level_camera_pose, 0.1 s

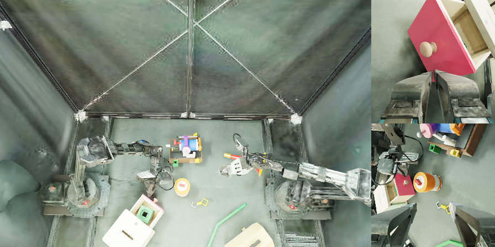R 159 1036 298, -71 71 4, 67 65 35, 48. L -157 1193 235, -14 58 -80, -76 -58 -29, 0. Camera 1245, 1 89 45, 100 -1 0
R540759324429571504567565535048 L461798309486558420424442471000

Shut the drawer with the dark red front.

R539759325430571504568565534048 L461797308486558420423442472000
